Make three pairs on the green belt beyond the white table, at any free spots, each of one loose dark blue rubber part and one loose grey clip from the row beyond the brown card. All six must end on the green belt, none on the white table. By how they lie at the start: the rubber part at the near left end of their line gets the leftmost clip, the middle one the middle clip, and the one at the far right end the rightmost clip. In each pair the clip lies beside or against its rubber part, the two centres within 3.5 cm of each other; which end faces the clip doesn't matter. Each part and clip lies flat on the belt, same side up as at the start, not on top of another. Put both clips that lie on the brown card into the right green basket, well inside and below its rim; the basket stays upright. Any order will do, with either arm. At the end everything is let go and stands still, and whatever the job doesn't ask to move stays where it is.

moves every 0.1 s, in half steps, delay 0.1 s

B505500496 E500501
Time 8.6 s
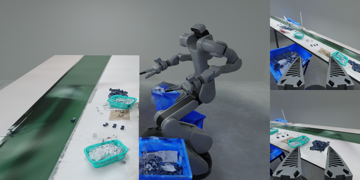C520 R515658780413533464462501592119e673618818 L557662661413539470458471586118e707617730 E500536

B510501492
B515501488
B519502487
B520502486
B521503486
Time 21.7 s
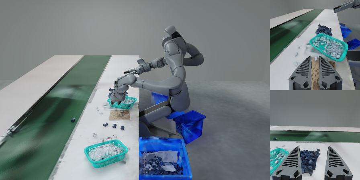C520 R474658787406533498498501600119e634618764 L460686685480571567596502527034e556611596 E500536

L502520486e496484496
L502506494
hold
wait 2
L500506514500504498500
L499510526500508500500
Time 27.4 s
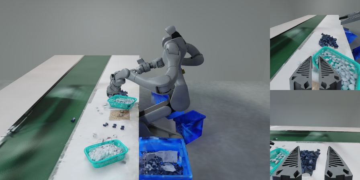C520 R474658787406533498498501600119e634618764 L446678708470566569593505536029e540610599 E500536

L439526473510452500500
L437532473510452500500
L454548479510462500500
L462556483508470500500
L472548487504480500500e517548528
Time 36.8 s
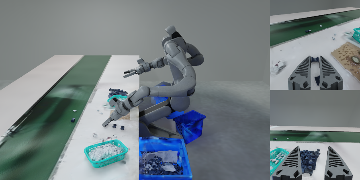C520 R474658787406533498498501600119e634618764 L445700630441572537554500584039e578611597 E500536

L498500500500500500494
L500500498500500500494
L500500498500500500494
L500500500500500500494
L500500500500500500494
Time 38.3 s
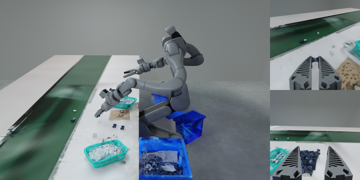C520 R473658787406533498498501600119e634618764 L427692650442573537554500584030e557614598 E500536

L412476572
L404476578
L396476582
L388484587
L384494593
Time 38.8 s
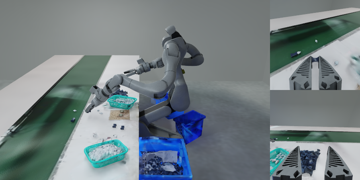C520 R473658787406533498498501600119e634618764 L406693670442573536554501584030e533621607 E500536

L398510576
L411524560
L437522539
L455510531
L468504519
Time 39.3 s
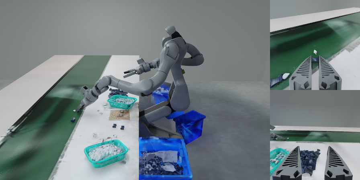C520 R473658787406533498498501600119e634618764 L386699684441572536553501585030e514624620 E500536

L478498517
L488496510500500500514
L496498506500500500514
L498500502500500500509
hold
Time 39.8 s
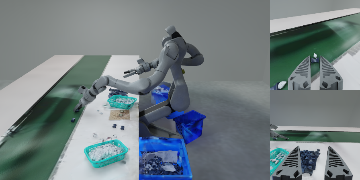C520 R473658787406533498498501600119e634618764 L382699687440572536553501585041e511623623 E500536

hold
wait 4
L516482492
L530464483
L556464479500514500500
L576468480500528498500
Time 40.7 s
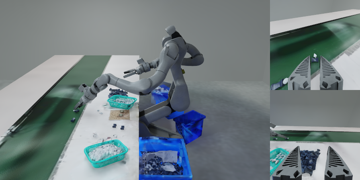C520 R473658787406533498498501600119e634618764 L384695686440571537553501585041e512623621 E500536

L576478480498534500496
L568490488498538500500
L564498490498542500495
L556494489498542502500
L558494489498542502500
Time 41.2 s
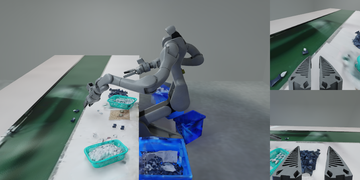C520 R474658787406533498498501600119e634618764 L406691686458572556580500560036e519612608 E500536

L564494492500546502500
L566496492500544502500
L568498490500540502500
L554500493500526502500
L538502493500512502500
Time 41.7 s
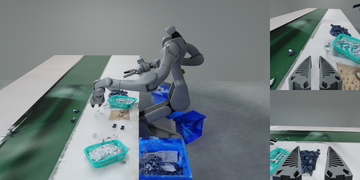C520 R474658787406533498498501600119e634618764 L424691685481572567597501526036e520606606 E500536

L522504495
L510502500
hold
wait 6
L498508512
L495516526500504500500
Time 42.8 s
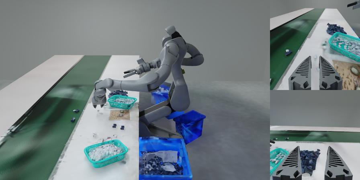C520 R474658787406533498498501600119e634618764 L427692684483572568597501523036e521606605 E500536

L495524530
L491520528
L492522520500502500500
L494522512e484500510
L494516506e488494504
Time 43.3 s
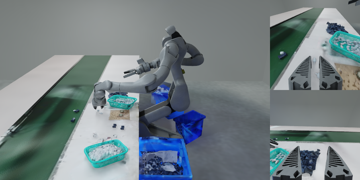C520 R474658787406533498498501600119e634618764 L427698690486572568598500520036e518609608 E500536

L490506498
L492504496500500502495
L496504498500500502495
L496502500500500500494
L498502500498500500494
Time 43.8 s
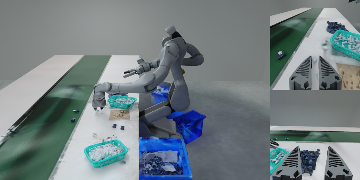C520 R474658787406533498498501600119e634618764 L426699691486571569598501520030e517609609 E500536

L498502500498500500494
L498502498500500500494
L498502496500498500494
L500500500500500500494
L500500500500500500494
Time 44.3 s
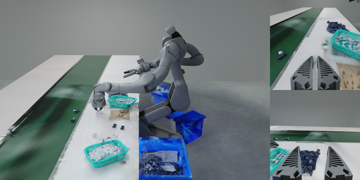C520 R474658787406533498498501600119e634618764 L426700691486571568598501520018e516609609 E500536

L500500500500500500494
L500500500500500500495
L500500500500500500495
L500500500500500500495
L500500500500500500495
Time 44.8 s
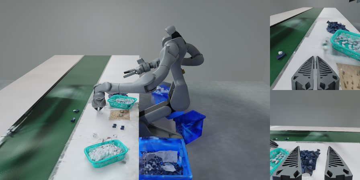C520 R474658787406533498498501600119e634618764 L426700691486571568598501520011e516609609 E500536

L498478498500500500507
L496454498
L458446483500484500500
L423450466500470500500
L407470458500458500500
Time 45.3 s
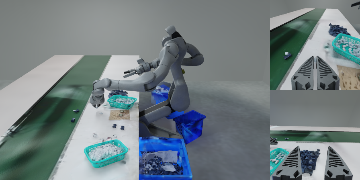C520 R474658787406533498498501600119e634618764 L421692688481571567596501527011e517607608 E500536

L403488458500450500500
L411500462500448500500
L417506466500450498500
L417514468500450498500
L413516470502450498500
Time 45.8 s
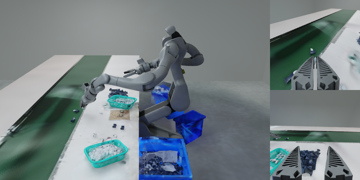C520 R474658787406533498498501600119e634618764 L394688676452571551575502566011e515608609 E500536

L427532480502460498500
L438544489502470498500
L458538501502484498500
L474530505502494500500
L484518506
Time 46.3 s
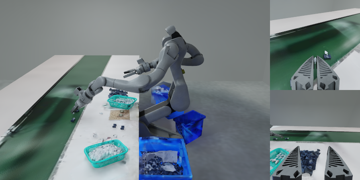C520 R473658787406533498498501600119e634618764 L378697671441572537553501584011e510615618 E500536

L490514504
L494506504500500500517
L496502502500500500517
L498498502500500500511
hold
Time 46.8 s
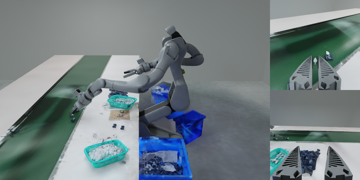C520 R473658787406533498498501600119e634618764 L377700672441572537553501585025e508616620 E500536

hold
hold
L514480492
L530462483
L555462465498498500505
L575470456498494500505
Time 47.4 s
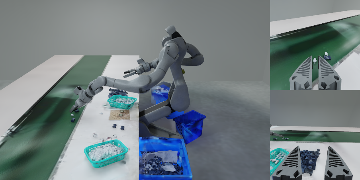C520 R474658787406533498498501600119e634618764 L380693670440571537553501585027e512616616 E500536

L593490450498492498507
L605508449498490496506
L607520449498488494507
L607528455498488494506
L603528457498488496508
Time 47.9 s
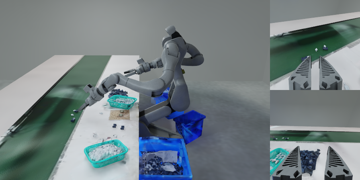C520 R474658787406533498498501600119e634618764 L397686659436570532545501589035e531617605 E500536

L603530461498488496506
L605530461500488494507
L607528463500488494506
L609526463500486494508
L615526463502486494506
